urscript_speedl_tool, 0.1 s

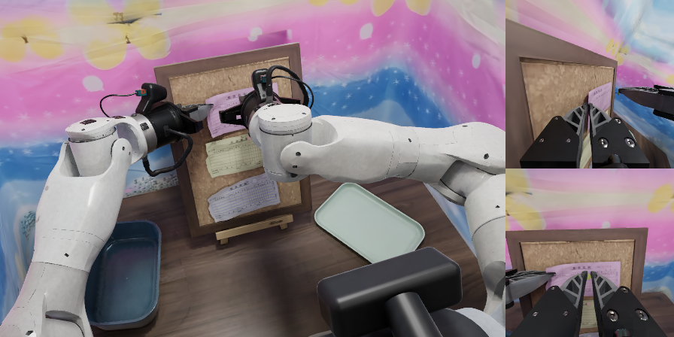R -6 559 640, -23 41 88, 97 1 25, 9. L -93 587 644, 67 25 70, 73 -38 -57, 0. Camera 926, 0 77 64, 100 0 0

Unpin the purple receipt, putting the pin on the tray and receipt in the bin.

speedl(in_tool([0.050, 0.030, -0.115, 0.00, 0.00, 0.00]), a=5) # right
rq_move(255) # right
speedl(in_tool([0.000, 0.000, 0.000, 0.00, 0.00, 0.00]), a=5) # left
rq_move(255) # left
